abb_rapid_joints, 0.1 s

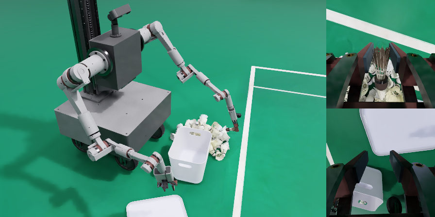R joints 127 -80 -77 -69 17 107 52, 588 -363 223, 6 28 -96, -89 -42 -18, 40. L joints -122 -78 134 -63 -12 71 -64, 745 395 159, 31 15 -94, 47 -88 1, 29. Torso joints 26. Base. Camera 1037 -1276 1435, -39 73 -56, 88 47 0
T_ROB_R: MoveAbsJ [127.2,-80.1,-76.7,-68.5,17.3,107.4,51.8], vmax, fine, tool0;
T_ROB_R: g_MoveTo 40.3;
T_ROB_L: MoveAbsJ [-121.6,-77.5,133.8,-63.3,-12.1,70.9,-63.6], vmax, fine, tool0;
T_ROB_L: g_MoveTo 28.6;
Set_torso [26.2];
Set_base [0.0,0.0,0.0];

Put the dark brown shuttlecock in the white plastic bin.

T_ROB_R: g_MoveTo 39.8;
T_ROB_L: MoveAbsJ [-119.8,-75.4,133.5,-72.3,-15.8,75.3,-61.9], vmax, fine, tool0;
T_ROB_L: g_MoveTo 25.7;
Set_base [-0.1,0.1,0.0];
